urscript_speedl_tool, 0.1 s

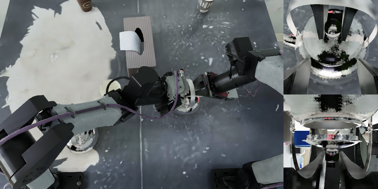R 158 621 234, -63 77 -7, 10 -1 -100, 17. L 120 652 225, 89 41 20, 23 0 -97, 60. Camera 728, 0 94 34, 100 0 0

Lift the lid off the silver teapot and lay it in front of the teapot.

speedl(in_tool([0.045, 0.003, -0.051, -0.02, 0.00, -0.03]), a=5) # right
rq_move(255) # right
speedl(in_tool([0.006, -0.001, 0.000, 0.00, 0.00, 0.00]), a=5) # left
rq_move(79) # left
